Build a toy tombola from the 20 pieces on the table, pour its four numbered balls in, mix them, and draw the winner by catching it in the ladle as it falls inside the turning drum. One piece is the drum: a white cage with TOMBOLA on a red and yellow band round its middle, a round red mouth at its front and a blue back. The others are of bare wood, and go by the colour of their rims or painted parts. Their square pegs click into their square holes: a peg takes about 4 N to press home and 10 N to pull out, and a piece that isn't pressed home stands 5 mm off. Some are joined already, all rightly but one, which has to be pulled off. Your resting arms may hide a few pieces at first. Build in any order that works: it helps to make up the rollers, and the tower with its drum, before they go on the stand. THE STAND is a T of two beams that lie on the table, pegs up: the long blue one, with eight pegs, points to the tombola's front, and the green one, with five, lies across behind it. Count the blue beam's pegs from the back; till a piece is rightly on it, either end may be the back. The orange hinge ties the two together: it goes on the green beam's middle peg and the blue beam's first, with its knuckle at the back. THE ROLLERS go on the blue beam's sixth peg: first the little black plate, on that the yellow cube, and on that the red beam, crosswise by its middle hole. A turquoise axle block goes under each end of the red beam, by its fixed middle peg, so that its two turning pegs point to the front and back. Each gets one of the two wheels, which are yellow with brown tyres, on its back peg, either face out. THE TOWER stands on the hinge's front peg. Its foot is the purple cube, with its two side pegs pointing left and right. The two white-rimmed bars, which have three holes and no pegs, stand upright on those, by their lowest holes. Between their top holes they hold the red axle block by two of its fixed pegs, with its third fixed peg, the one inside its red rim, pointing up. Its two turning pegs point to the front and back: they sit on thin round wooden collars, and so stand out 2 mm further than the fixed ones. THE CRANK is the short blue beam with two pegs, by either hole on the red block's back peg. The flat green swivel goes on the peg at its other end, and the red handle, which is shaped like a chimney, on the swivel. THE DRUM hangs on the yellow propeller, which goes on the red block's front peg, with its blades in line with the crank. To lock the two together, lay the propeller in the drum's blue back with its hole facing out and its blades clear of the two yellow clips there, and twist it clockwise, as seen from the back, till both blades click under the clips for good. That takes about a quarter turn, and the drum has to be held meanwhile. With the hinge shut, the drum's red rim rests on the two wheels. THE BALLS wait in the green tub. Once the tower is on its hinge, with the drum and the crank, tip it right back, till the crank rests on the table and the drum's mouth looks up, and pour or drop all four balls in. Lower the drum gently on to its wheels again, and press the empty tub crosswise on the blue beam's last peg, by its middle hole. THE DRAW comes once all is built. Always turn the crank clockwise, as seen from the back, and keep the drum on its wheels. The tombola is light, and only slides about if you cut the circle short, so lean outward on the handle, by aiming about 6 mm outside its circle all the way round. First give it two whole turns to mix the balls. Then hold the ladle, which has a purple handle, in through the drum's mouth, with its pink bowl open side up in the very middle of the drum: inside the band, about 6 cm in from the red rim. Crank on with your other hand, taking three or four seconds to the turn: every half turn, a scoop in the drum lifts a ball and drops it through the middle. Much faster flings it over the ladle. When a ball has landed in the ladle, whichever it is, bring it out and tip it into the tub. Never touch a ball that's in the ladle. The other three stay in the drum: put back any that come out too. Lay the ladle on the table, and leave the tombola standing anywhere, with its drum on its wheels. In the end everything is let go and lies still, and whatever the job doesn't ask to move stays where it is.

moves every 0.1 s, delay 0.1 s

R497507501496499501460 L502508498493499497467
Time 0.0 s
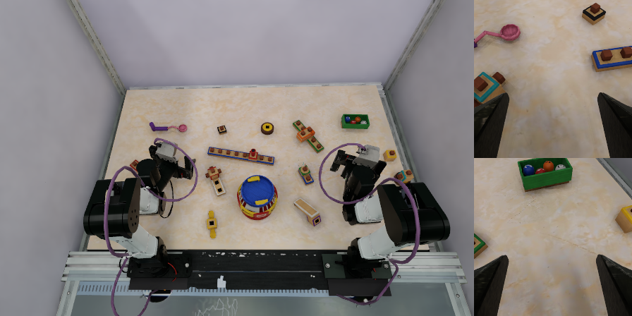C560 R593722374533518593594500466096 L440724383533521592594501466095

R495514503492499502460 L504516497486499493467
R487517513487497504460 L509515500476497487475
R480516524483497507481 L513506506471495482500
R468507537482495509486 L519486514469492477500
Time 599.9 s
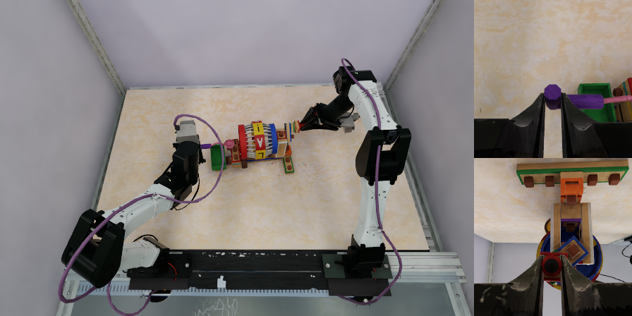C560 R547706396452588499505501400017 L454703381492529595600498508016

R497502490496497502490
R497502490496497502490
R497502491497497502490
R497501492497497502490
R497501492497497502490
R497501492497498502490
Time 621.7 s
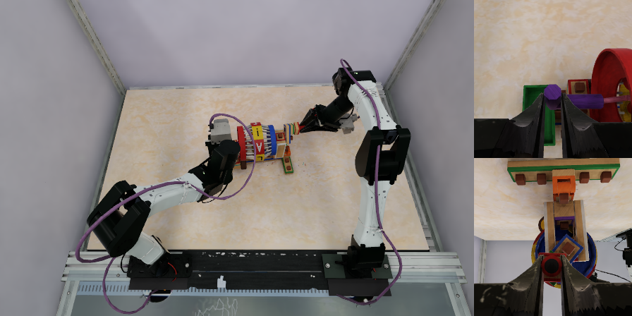C560 R546706393451587495510500400017 L477703383491528596600499510016

hold
hold
hold
hold
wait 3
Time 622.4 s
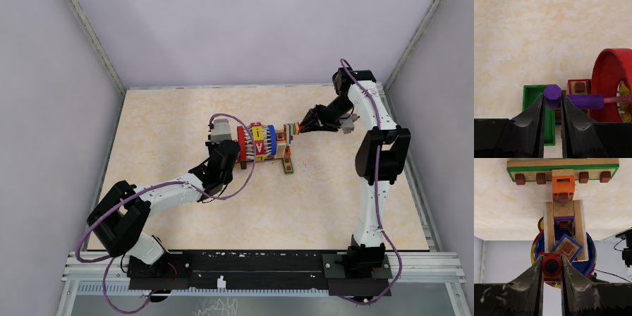C560 R546706393451587495510499400017 L477703383491528596600499510016

hold
hold
hold
hold
hold
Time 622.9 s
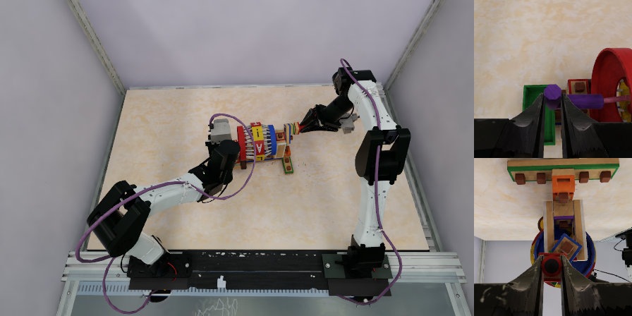C560 R546706393451587495510500400017 L477703383491528596600499510016

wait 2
R500500501 L498500499
R500500500 L495501499
L488500498500502501490
L482500497
L470500495500503501490
L462497496501503499490
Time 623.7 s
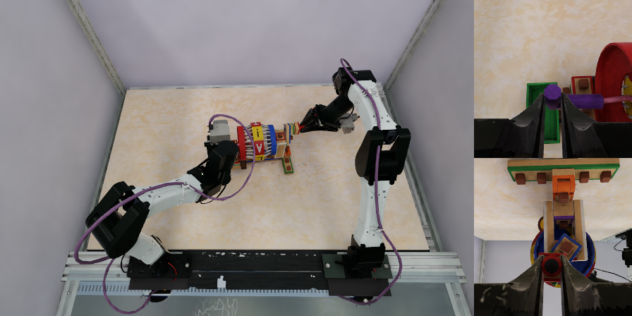C560 R546706393451587495510500400017 L475704382491529595600502509016

R500500498499500500490 L460495495501503498490
R500500496 L462495495501504498490
R500499498498499500490 L465497495502506498490
R500497499 L466500495501507499490
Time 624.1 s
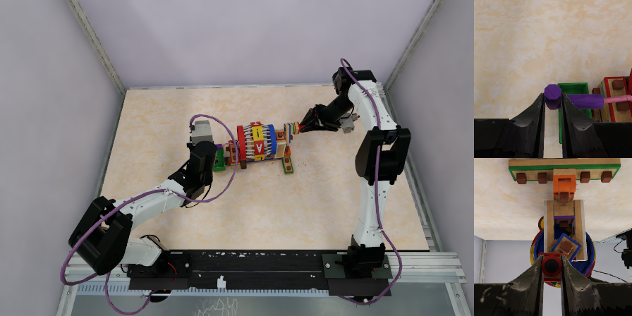C560 R546706393451587495510500400017 L462703381491529595600501509016

R499501506499499501490 L469501497502510499490
R498505513500499501490 L473499499504512498490
R498514521502500501490 L477502503505515498490
R498521524503500502490 L480504505506518498490
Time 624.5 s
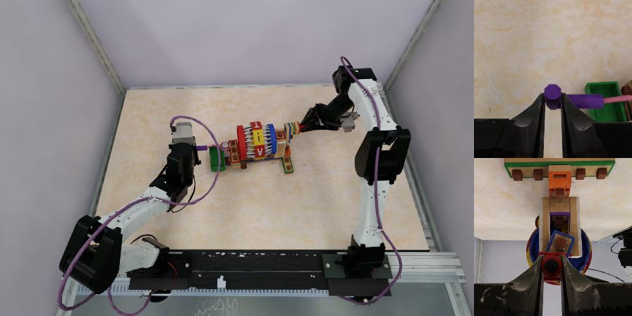C560 R546704393452587494512500401017 L449704380494529595600501506016

R498529522503501502490 L484508507505517499490
R498535521503501502490 L487509507505515499490
R499540516 L492508505503511499490
R500544510 L493509503502507499490
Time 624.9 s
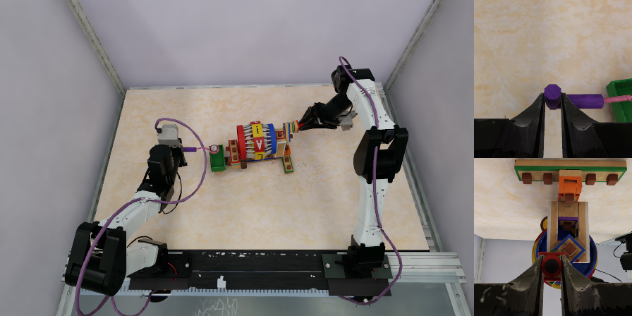C560 R546707396451587498512504401017 L440708382502529596600500498016

R501542500 L497505501501504499490
R503537493 L498503499
R503525488498501500490
R504511489501501500490
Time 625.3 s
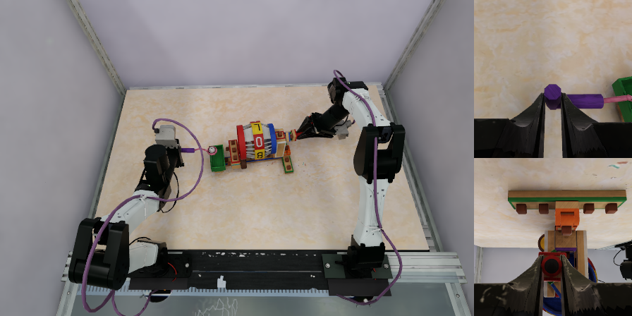C560 R546719393450587493512499401017 L438710383504530595600500496016

R503503496504501500490
R503501496503501500490
R503500496
R503499496500501500490
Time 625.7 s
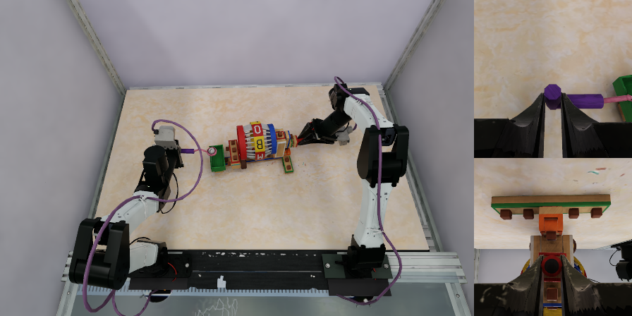C560 R546720389450587494512500401017 L438711383505529595600499495016

R502499499 L501497501
R502499502 L501498501
R502499502
R502499502
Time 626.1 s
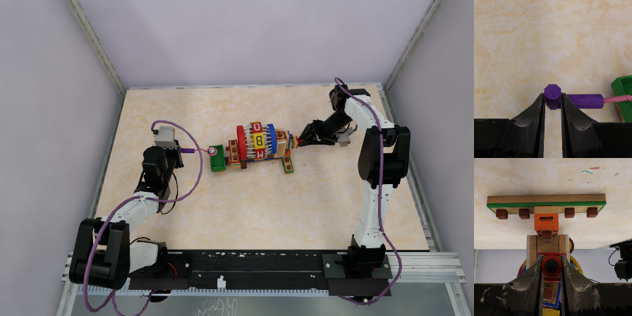C560 R547720388450587493512499401017 L438710383507528596600499493016

R502499502
R502499502
R502499502
R501499502
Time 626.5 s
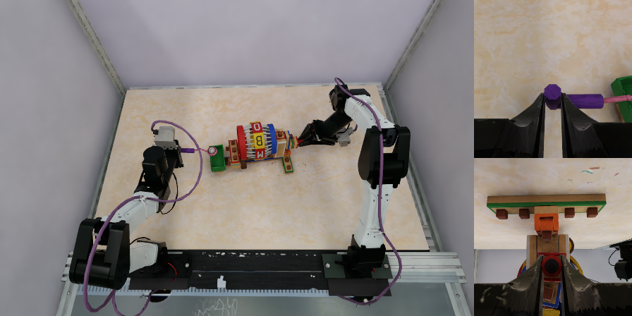C560 R547720388450587493512499401017 L438710383507528596600499493016

hold
hold
hold
hold
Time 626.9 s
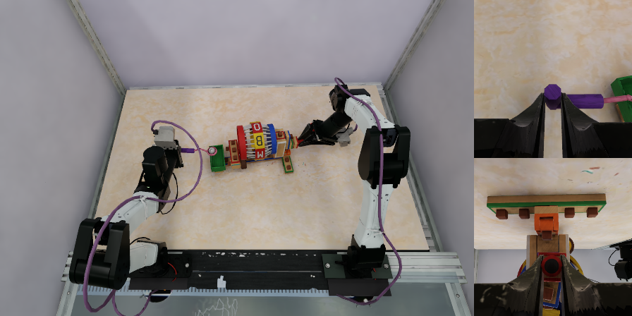C560 R547720388450587493512499401017 L438710383507528596600499493016

hold
hold
hold
hold
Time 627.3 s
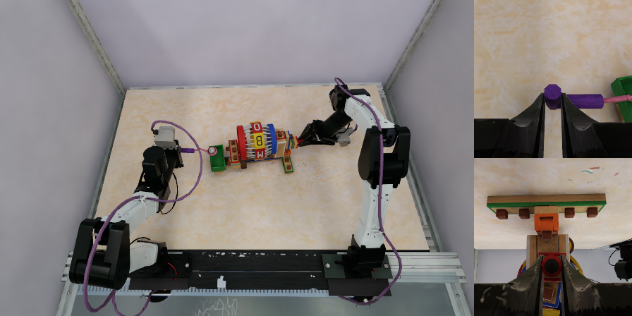C560 R547720388450587493512499401017 L438710383507528596600499493016

hold
hold
hold
hold
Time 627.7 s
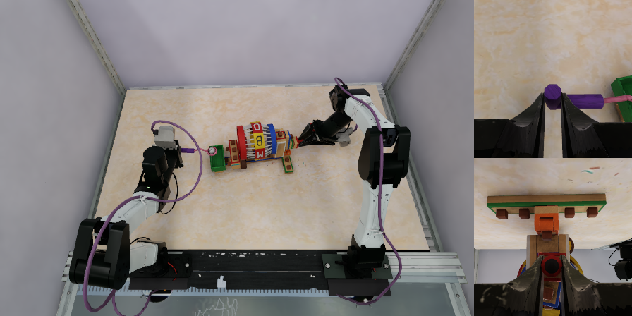C560 R547720388450587493512499401017 L438710383507528596600499493016

hold
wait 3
R500500500500500500520 L501501499497502512490
R499501499500500500520 L502502498494505523490
R500501498499500500518 L508492505493514540490
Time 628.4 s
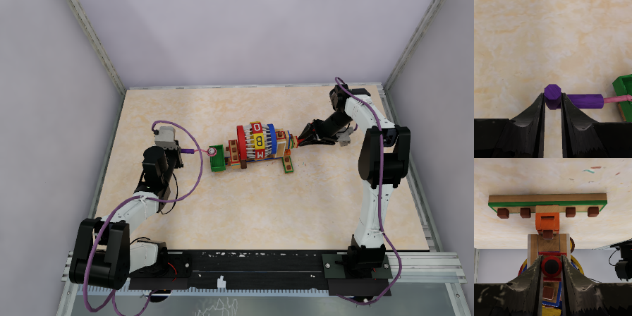C560 R547720388450587494512500401027 L438711382506530595600503493016

R500501498 L515477515494523551490
R501500496 L521457527498528560490
R503499495498499500500 L525448532501530565490
R508494493497498500500 L537449526509529566490
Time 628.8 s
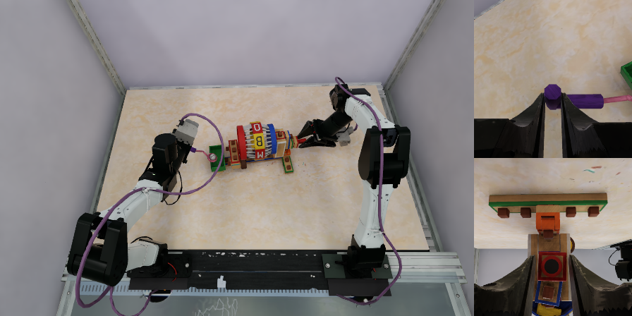C560 R547719388450587494512500401036 L445704387511537592586543472016

R513489492496498500500 L546451519516527565490
R523480493496497500500 L551462507520526560490
R530476493495497500500 L552466503523524554490
R530478495496498500500 L546466499527521545490
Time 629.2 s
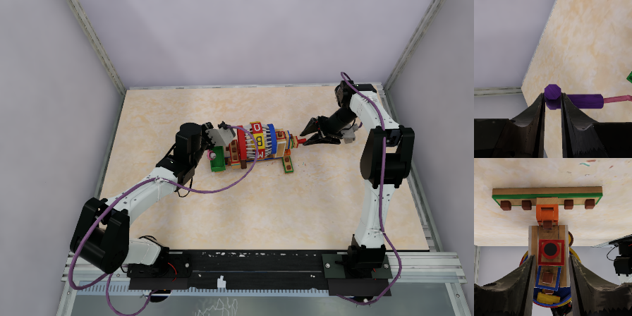C560 R551714389450587494512500401036 L462694391521536591535584459016

R526487496496499500500 L542471493528519538490
R516501495495499500500 L534480488527516532490
R509509498495499500500 L531487485524515528490
R504514499495499500500 L525488485525513523490
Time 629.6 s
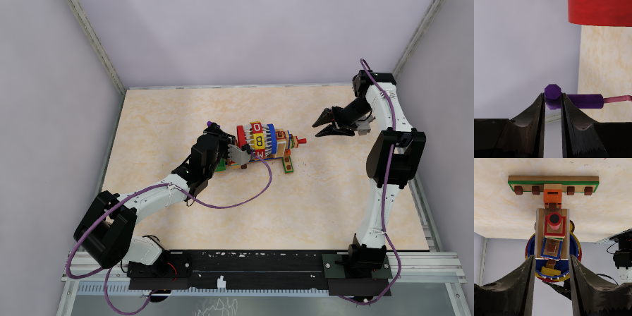C560 R559704390450587498510504401036 L476691388530526592492597476016

R502516499495498500500 L522487483526512520490
R502517498495499500500 L519490481524511517490
R502518498495499500500 L518492481523511516490
R502518498495499500500 L514495483519510513490
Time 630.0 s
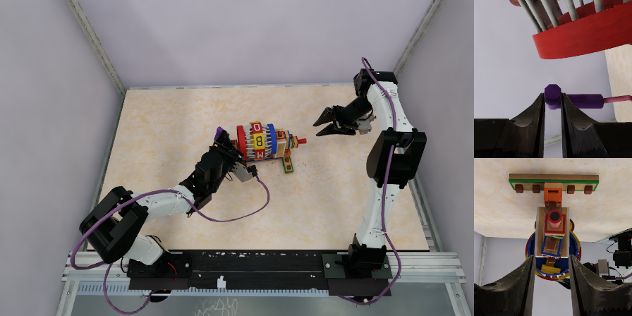C560 R559704390450587498511504401036 L483694382539518590468595495016

R501518498495499499500 L512498485515509512490
R501517498495499499500 L507499490509506507490
R501513498496499499500 L506499494504504502490
R501508498 L504497497503502499490
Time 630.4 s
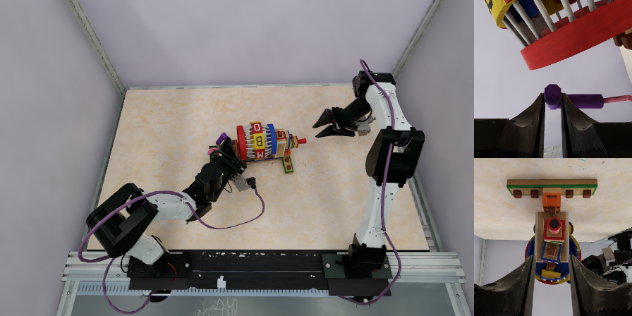C560 R559707390450586495511501401036 L485697378543514589456590506016

R501503497 L503497498502502498490
R501501497 L503497498502502498490
R501501498 L502496498
L502496498
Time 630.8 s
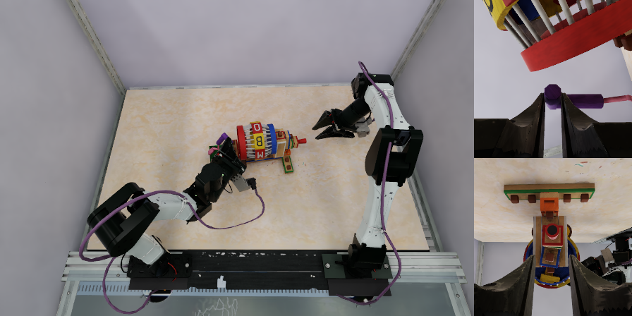C560 R559708390450587494512499401036 L486697378543514589456590507016

R500498500 L502496498
R500498500 L502497498
R499498500 L503497498
R499498500 L502498499
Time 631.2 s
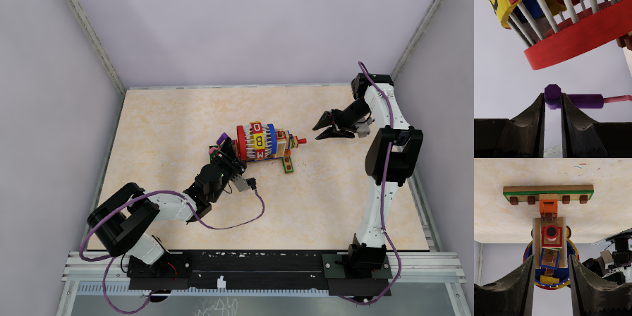C560 R560709390451587493512499401036 L486696378544512589457590508016

R499498500 L502499499
R499498500
R500498500
R500498500
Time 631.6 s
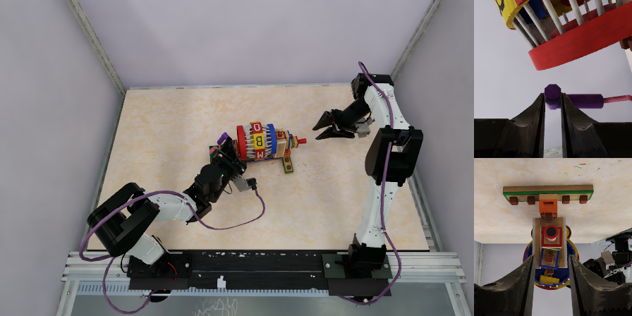C560 R560709390451587493512499401036 L486696377545512589458590509016

R500498500
R500498500
R500498500 L496508493493499502490
R500498500 L492516486487499504490
R499498500 L490509472478499500490
R500498500 L486499462472498494490
R500498500 L493497459465499484490
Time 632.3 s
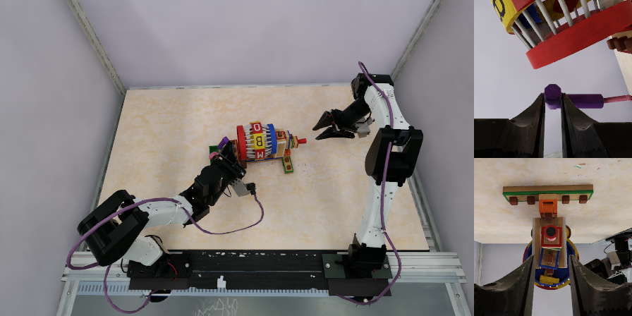C560 R560709390451587493512499401036 L486696372547520586457590502016

L500500463461500476490
L507512470457501474490
L512521472456503474490
L515522472456505473490
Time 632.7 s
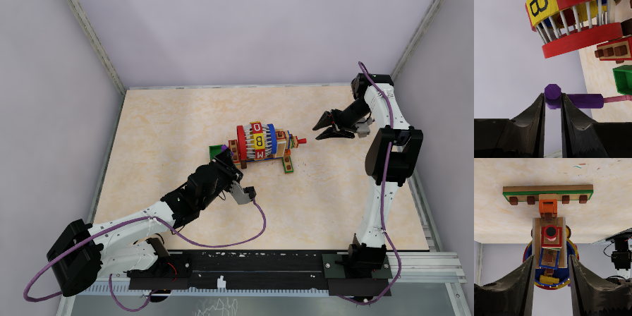C560 R560709390451587493512499401036 L487692362555532577478595476016

L518516473458506472490
L519511476460506471490
L519507480461505470490
L521506483462505471490
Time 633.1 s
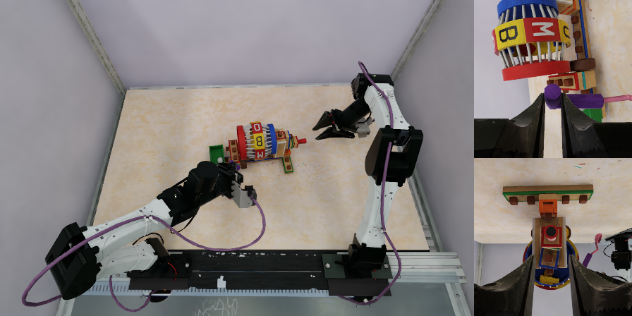C560 R560709390451587493512499401036 L492699355569543558496582443016

L524506485463506471490
L526508490464507472490
L527506493467507471490
L528508496469507471490
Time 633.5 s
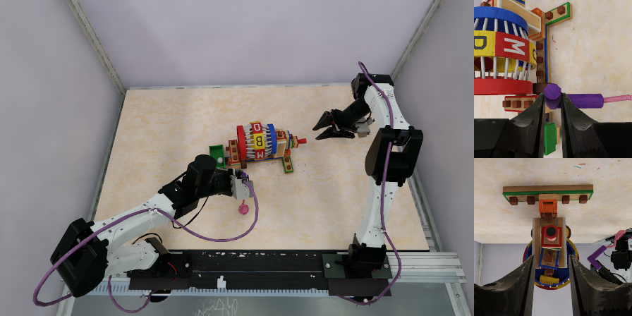C560 R560709390451587493512499401036 L497705351581543540510557419016

L528511496470507472490
L527517497470507473490
L525518499471507474490
L521523500475506478490
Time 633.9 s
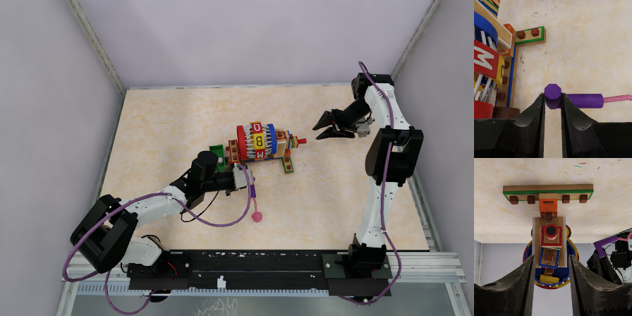C560 R560708390451587494512499401036 L505714351591534524515527405016

L517527502479505481490
L509527502487502489490
L501527503492500495490
L497516502496499498490
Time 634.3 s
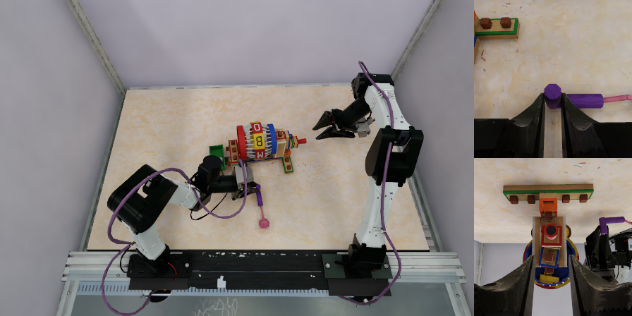C560 R560708390451587494512500401036 L509729350595528514514503401016

L496510502497499499490
L495505501497499500490
L495505501497499501490
L494505502497499501490
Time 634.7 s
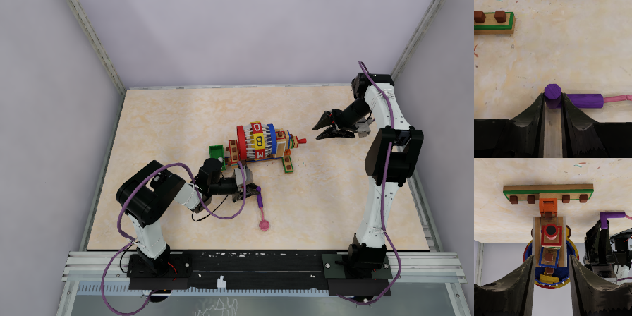C560 R560708390451587494512500401036 L510731350595527514514502401016

L494505502497499501490
L494505502497499501490
L495505502497499501490
L495505501497499501490
L497504500497499501490
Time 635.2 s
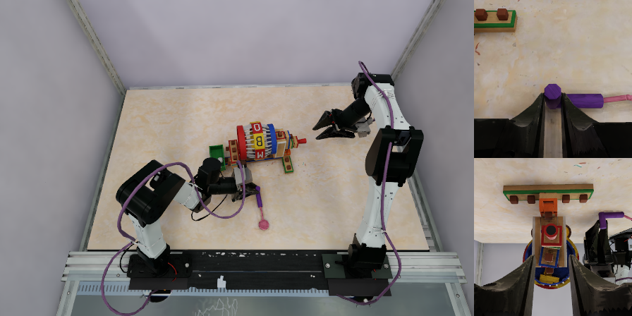C560 R560708390451587494512500401036 L509731351595527514514501401016

L498504499
L499504499
L499503498
L499503498
L499503498
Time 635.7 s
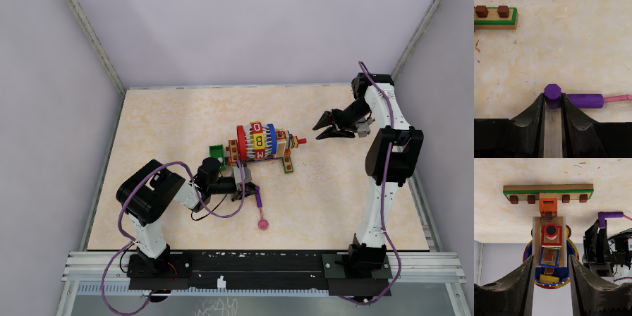C560 R560708390451587494512500401036 L508732351595527514515500401016

L499502499
L499502498
L499502499
L499502499
L499502499
L499502499
L499502499
L499502499
L499502499500500500530
L500501499500500500530
L500501499500500500526
L503496503
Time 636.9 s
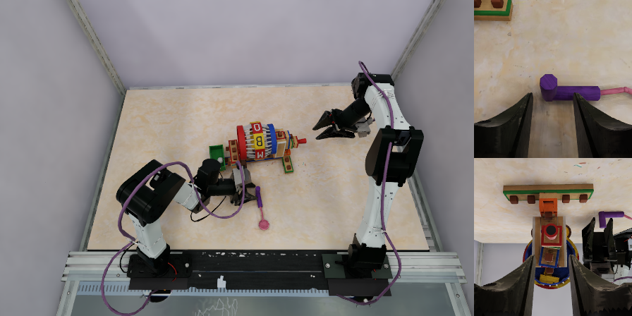C560 R560708390451587494512500401036 L507734349595530513515497401044

L497492501502501499500
L490491496501502499500
L479483491498503500500
L472470486498504500500
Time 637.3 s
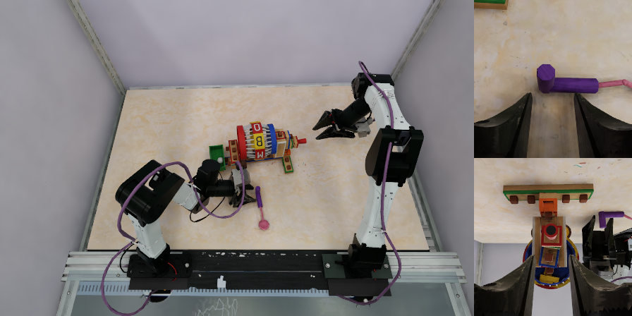C560 R560708390451587494512500401036 L505736348594533513516493401044

L473456486500504498500
L474452484500505498500
L476455483500505498500
L477457484500504499500
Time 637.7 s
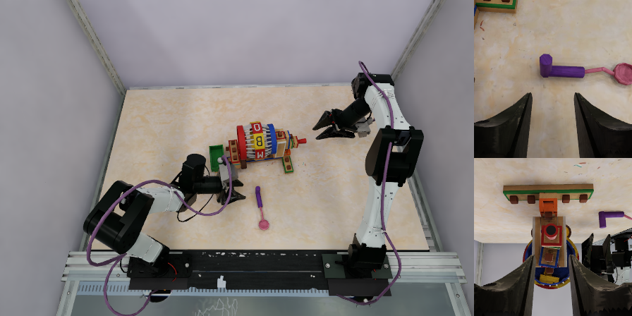C560 R560708390451587494512500401036 L496723346594532514517494402044

L484460492503503498500
L492460500507503496500
L499468506509503496500
L503475508509502496500
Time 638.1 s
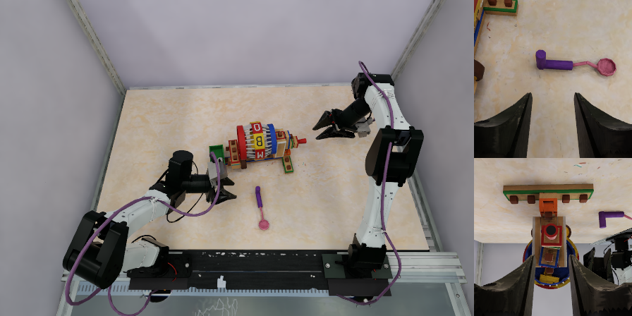C560 R560708390451587494512500401036 L489714343594532515517494402044

L504479508508503496500
L505479508508502496500
L505479508508502496500
L505479508508502496500
L505478508509503496500
L505479508508502496500
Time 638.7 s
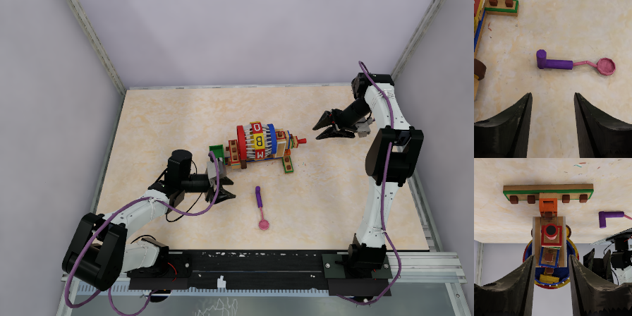C560 R560708390451587494512500401036 L489714343594532515517494402044

L505480507508502496500
L503486504506502497500
L502492503504501498500
L501496503503501498500
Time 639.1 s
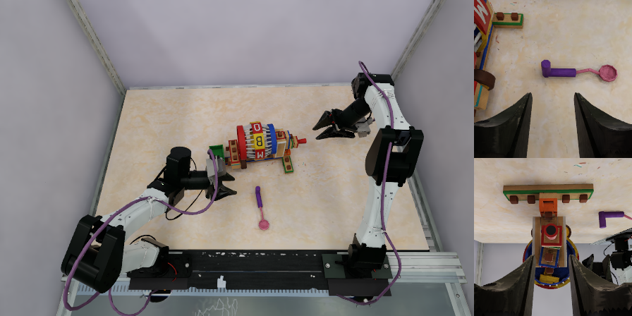C560 R560708390451587494512500401036 L490709345595528515516498401044

L501498502
hold
hold
L500503500
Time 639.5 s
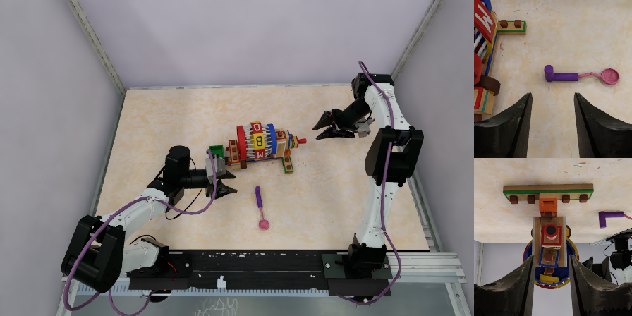C560 R560708390451587494512500401036 L491708345595526515515501401044

L499504499
L499504499
L499504499
L499504499
L499504499
L499503499
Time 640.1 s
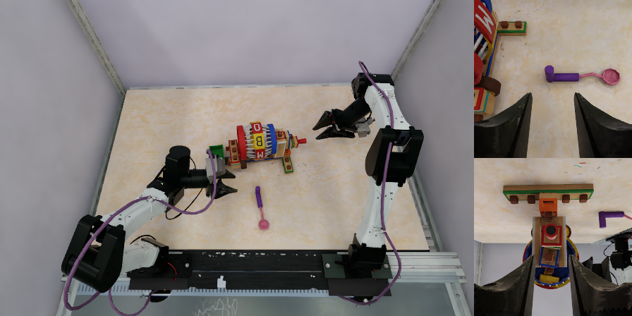C560 R560708390451587494512500401036 L491708346595526515515501401044

L499503499
L500502499
L500502498
L500502498
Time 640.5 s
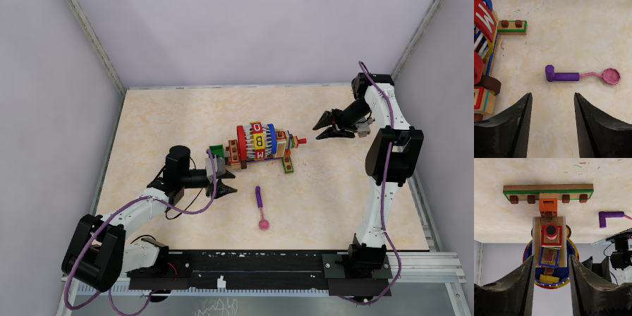C560 R560708390451587494512500401036 L490708346595526515515501401044

L500502498
L500502498
L500502498
L500502498
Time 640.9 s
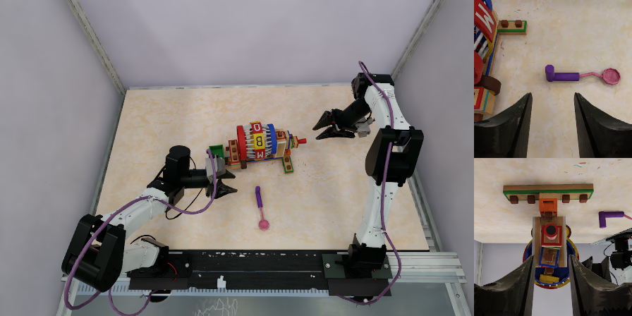C560 R560708390451587494512500401036 L490708346595526515515501401044

L500502498
L500502499
L500502499
hold
